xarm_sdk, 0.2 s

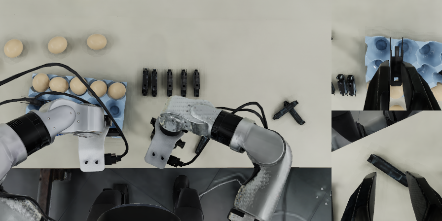R 212 -43 36, -31 13 -94, 40 92 0, 33. L 234 106 102, -1 0 -100, -1 100 0, 13. Camera 152 -2 864, 17 -6 -98, 0 -100 6
right.set_servo_cartesian([212.1, -42.8, 36.2, -179.8, -19.6, 156.4])
right.set_gripper_position(341)
left.set_servo_cartesian([234.5, 106.0, 102.4, -180.0, -0.7, -179.5])
left.set_gripper_position(135)

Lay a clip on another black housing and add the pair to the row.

right.set_servo_cartesian([209.7, -42.8, 37.8, -179.9, -23.8, 145.4])
left.set_servo_cartesian([234.6, 105.9, 102.3, -180.0, -0.6, -179.6])
left.set_gripper_position(0)
